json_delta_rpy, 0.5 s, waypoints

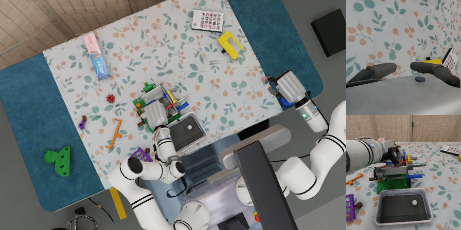R 308 -375 202, 40 43 -81, 86 14 50, 20, tips -11 75 129, -10 120 136, -17 87 82, -34 86 77, -53 91 74. L 414 16 123, 8 -57 -82, 99 11 3, 9, tips -5 78 131, -3 113 138, 7 85 85, 25 87 81, 44 93 78. Camera 255 77 1385, 10 -5 -99, -44 -90 0

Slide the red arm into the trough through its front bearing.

{"right": {"position": {"x": 0.2, "y": 0.1, "z": 0.0}, "rotation": {"roll": 0.0, "pitch": 0.0, "yaw": -0.1}, "grip": 0.27, "thumb": {"thumb_x": 0.0, "thumb_y": 0.6, "thumb_z": -0.2}, "index": {"index_x": 0.0, "index_y": -0.7, "index_z": -0.3}, "middle": {"middle_x": 0.0, "middle_y": 0.0, "middle_z": 0.1}}, "left": {"position": {"x": -0.3, "y": -1.9, "z": 0.8}, "rotation": {"roll": -0.3, "pitch": 0.2, "yaw": -0.1}, "grip": 0.27, "thumb": {"thumb_x": 0.0, "thumb_y": -4.5, "thumb_z": 1.5}, "index": {"index_x": -0.1, "index_y": 4.6, "index_z": 2.0}, "middle": {"middle_x": 0.0, "middle_y": 0.0, "middle_z": 0.1}, "little": {"little_x": 0.0, "little_y": 0.0, "little_z": -0.1}}}
